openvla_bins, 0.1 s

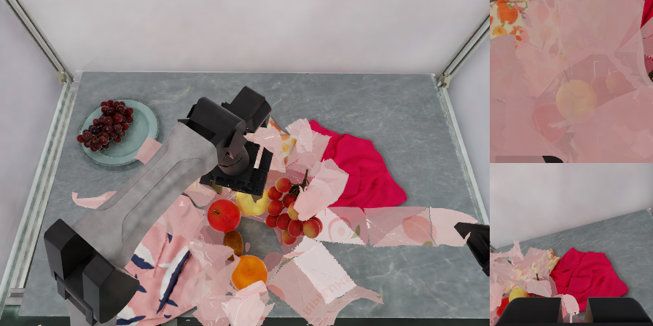R 349 107 524, -28 -63 72, 91 8 41, 1. L -15 66 675, 17 32 93, 95 19 -24, 74. Camera 801, 0 -43 -90

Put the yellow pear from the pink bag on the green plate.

128 128 128 128 128 128 0 129 128 128 128 128 128 255
